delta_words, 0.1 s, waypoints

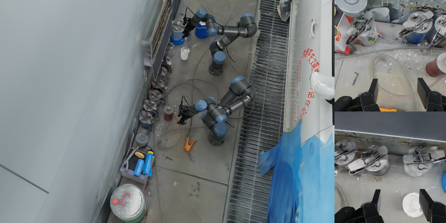R 191 2071 1853, -46 89 -1, 8 6 99, 53. L 129 2069 981, -50 87 3, 8 1 100, 57. Camera 2482, 2 89 45, 100 -2 0

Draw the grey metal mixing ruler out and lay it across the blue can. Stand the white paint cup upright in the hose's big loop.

R right 39 down 17 away 79 tipnear 12 cw 4 tipright 7 close 22 L right 32 down 41 away 186 tipaway 1 cw 8 tipleft 2 close 21
